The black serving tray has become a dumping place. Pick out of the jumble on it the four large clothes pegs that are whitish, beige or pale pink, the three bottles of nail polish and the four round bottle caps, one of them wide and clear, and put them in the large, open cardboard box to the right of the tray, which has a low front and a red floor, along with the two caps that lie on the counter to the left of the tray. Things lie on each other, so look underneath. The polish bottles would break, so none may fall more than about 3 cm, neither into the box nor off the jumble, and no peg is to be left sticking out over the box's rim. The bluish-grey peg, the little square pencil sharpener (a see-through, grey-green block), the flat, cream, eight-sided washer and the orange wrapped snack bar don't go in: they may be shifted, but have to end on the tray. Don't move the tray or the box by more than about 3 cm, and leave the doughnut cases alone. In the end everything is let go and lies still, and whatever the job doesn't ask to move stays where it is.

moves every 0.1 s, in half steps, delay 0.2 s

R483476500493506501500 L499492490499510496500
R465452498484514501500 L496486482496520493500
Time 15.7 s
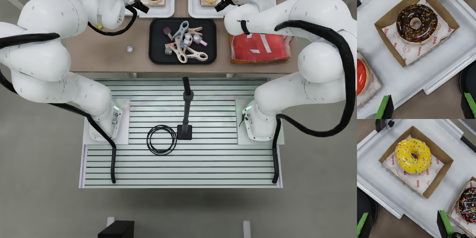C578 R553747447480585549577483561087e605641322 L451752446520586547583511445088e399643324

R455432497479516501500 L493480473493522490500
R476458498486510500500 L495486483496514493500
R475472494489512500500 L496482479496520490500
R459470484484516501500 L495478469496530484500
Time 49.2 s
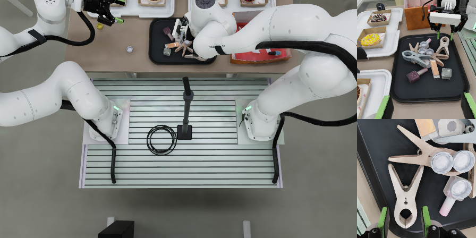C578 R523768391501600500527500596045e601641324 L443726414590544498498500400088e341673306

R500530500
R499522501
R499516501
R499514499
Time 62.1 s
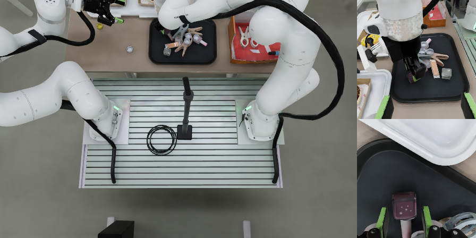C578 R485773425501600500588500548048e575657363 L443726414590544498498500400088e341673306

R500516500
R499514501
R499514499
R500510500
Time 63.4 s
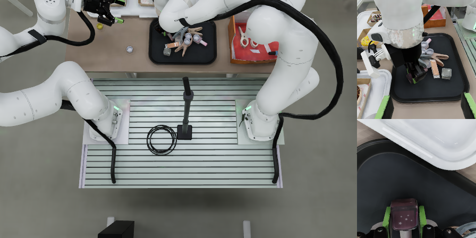C578 R485777424500600500587500548034e574658365 L443726414590544498498500400088e341673306

R500500500500500500465
R494482503500500500465
R491464508
R493426507
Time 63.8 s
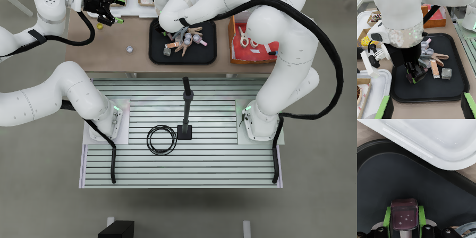C578 R484777425500600500587500548034e574658364 L443726414590544498498500400088e341673306

R497402500
R516390493
R533394490
R540428495
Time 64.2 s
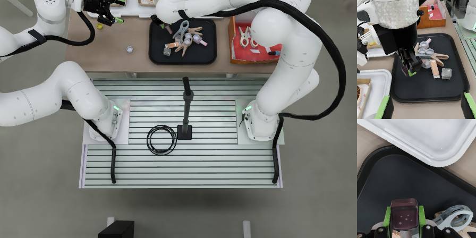C578 R484758426500600501587500548034e577654359 L443726414590544498498500400088e341673306

R535454493
R517488495
R506498497
hold
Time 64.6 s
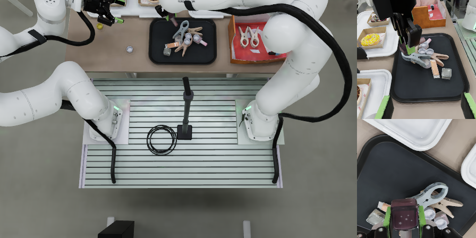C578 R491746425500600500588500548034e582649353 L443726414590544498498500400088e341673306

hold
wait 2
R524492490499516501490
R551484484497532500490
R568480478499538499490
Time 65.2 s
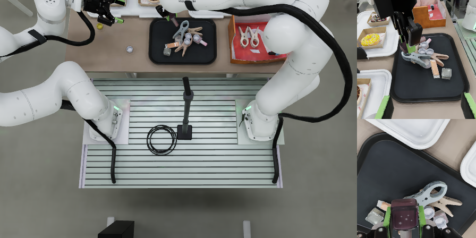C578 R492747424500600499590500544034e584648350 L443726414590544498498500400088e341673306

R563482475499538499490
R560490475497538500490
R565492478497538500490
R565492478497538500490
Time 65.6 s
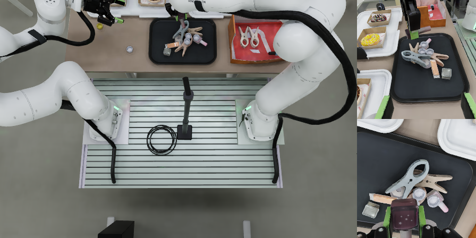C578 R505743420500600498599500516034e590644342 L443726414590544498498500400088e341673306

R563494475497538497490
R563496475497538497490
R564498477499538499490
R564500477497536500490
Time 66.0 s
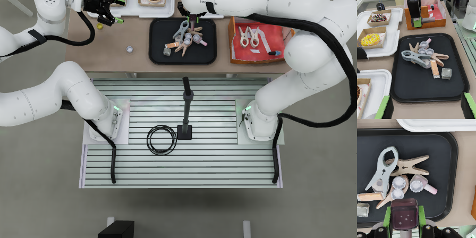C578 R519741416500600495599499487034e596642333 L443726414590544498498500400088e341673306

R564502477497536500490
R562500478497538497490
R564500477497538497490
R564498477497538497490
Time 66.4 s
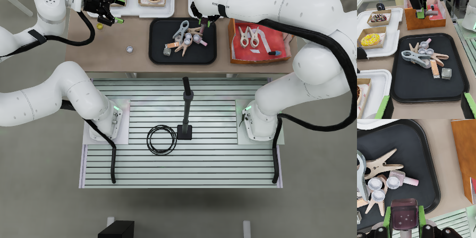C578 R532741411500600494592498460034e601641323 L443726414590544498498500400088e341673306

R565500478497538497490
R564500477497536497490
R563500475497536497490
R565500475497538497490
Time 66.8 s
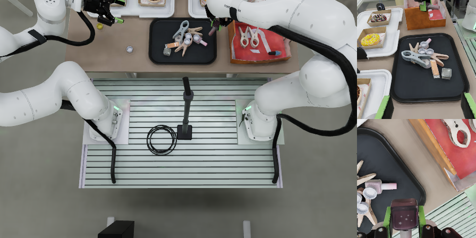C578 R545741407500600491576495436034e605642314 L443726414590544498498500400088e341673306

R564500477499538496490
R564500477499538496490
R563500475497538497490
R564500477497536497490
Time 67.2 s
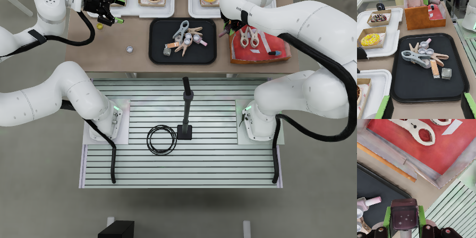C578 R559741403500600490555492417034e608644304 L443726414590544498498500400088e341673306

R562500478496536496490
R564504477497538494490
R565508478497538494490
R561524480497534494490
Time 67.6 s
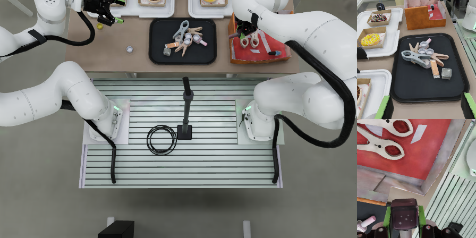C578 R572741398499599487529488405034e608647296 L443726414590544498498500400088e341673306

R554536481497530494490
R537556489499520496490
R524566493501512499490
R514570495501510499490
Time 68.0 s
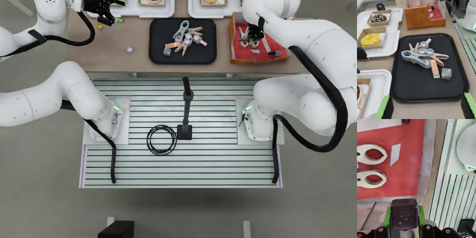C578 R583749394499599486507486401034e606649292 L443726414590544498498500400088e341673306

R507566499
R501558501
R497550503
R499540501
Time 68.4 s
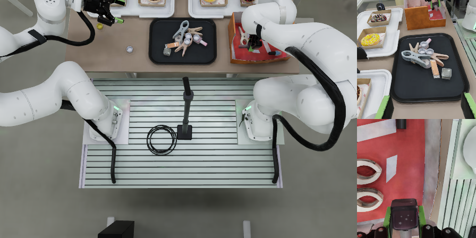C578 R585762394499599486503486401034e605647295 L443726414590544498498500400088e341673306

R500528500
R500524500
R500520500
R499520501
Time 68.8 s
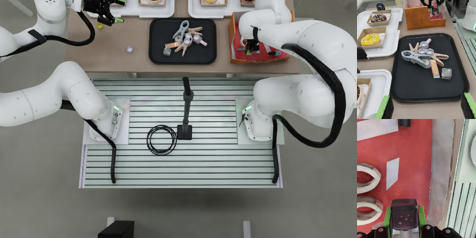C578 R585769394499599486503486401034e604645300 L443726414590544498498500400088e341673306

R500516500
R500516500
R500516500
R500516500
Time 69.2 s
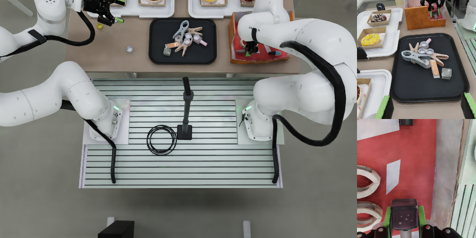C578 R585772394499599486503486401034e604644303 L443726414590544498498500400088e341673306

R500510500
R500504500
hold
hold
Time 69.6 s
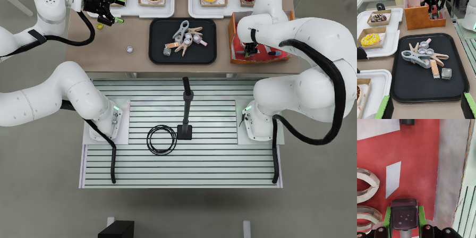C578 R585774394499599486503486401034e604644304 L443726414590544498498500400088e341673306

hold
R500500500500500500514
R500500500500500500511
R500498500500500500511
R500498500500500500506
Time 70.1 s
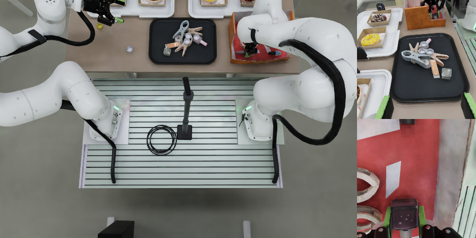C578 R585774394499599486503486401039e604644304 L443726414590544498498500400088e341673306

R500450500
R500404500
R499372499
R497382497497498500500
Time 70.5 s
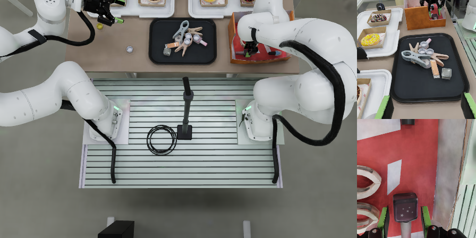C578 R584765394499599487503487401045e604646300 L443726414590544498498500400088e341673306

R469406511500486500500
R440416522503476503500
R428456523504476501500
R433488523501476501500
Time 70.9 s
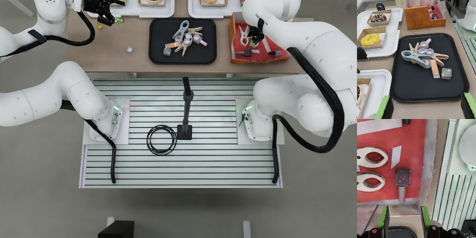C578 R578743396499599489513489401045e606649292 L443726414590544498498500400088e341673306

R437504525501476501500
R433498526503478503500
R433494523504478501500
R435500525504476501500
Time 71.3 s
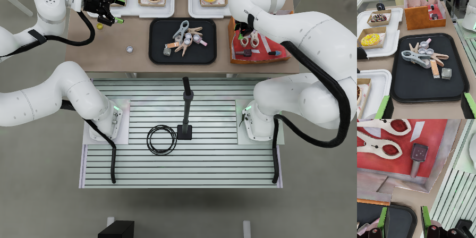C578 R564741401500600490530491405045e606646299 L443726414590544498498500400088e341673306

R435502525504476501500
R436500526503478500500
R435498525503478500500
R433500526504476499500
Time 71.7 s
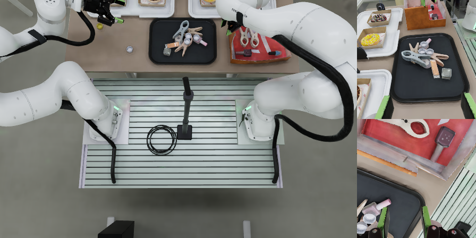C578 R550741406500600494547494412045e604643308 L443726414590544498498500400088e341673306

R437500528506476500500
R437500525504476499500
R436500526503476500500
R435504527503476500500
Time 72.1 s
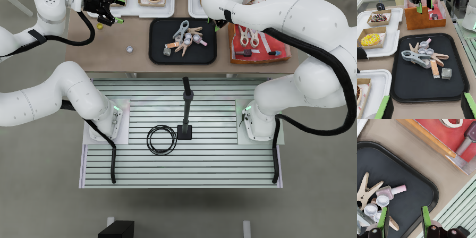C578 R536741411501600497563497422045e600642318 L443726414590544498498500400088e341673306

R436504526504476499500
R437510525504476499500
R437514525504476499500
R442524526504478499500
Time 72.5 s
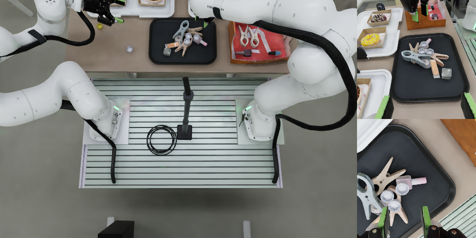C578 R522742416501600499576499435045e596642329 L443726414590544498498500400088e341673306

R449524522504480499500
R459522518503482497500
R470516515503486497500
R477512511501492499500
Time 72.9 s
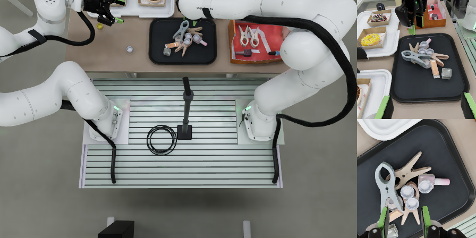C578 R511747420502600502585500448045e592643339 L443726414590544498498500400088e341673306

R483510508503494500500
R486510508503492500500
R486510508501494499500
R487510507501496499500
